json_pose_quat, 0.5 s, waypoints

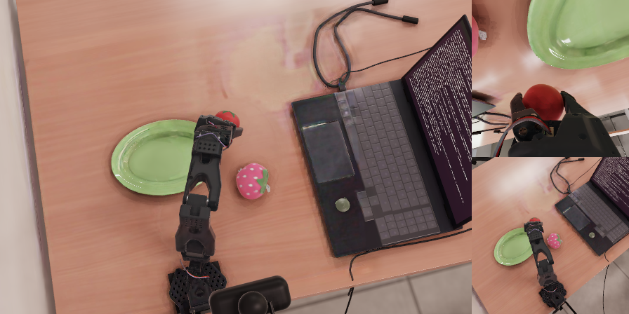R 275 -124 61, 53 -22 -82, 55 82 14, 48. Camera -308 6 1423, 35 -10 -93, -27 -96 0
{"arm": {"position": [0.275, -0.124, 0.061], "rotation": [0.302, 0.296, 0.906, -0.024], "gripper": 0.048}}

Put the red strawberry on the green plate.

{"arm": {"position": [0.264, 0.007, 0.065], "rotation": [0.301, 0.095, 0.948, 0.043], "gripper": 0.006}}
